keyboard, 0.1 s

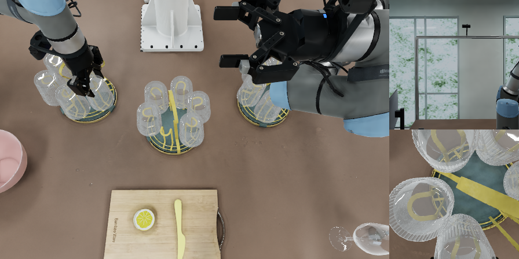R -258 654 429, 7 100 -3, 24 1 97, 67. L 49 274 273, -100 0 -6, -6 0 100, 88. Camera 815, 6 91 41, 100 -7 0

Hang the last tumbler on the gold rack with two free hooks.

R> z12
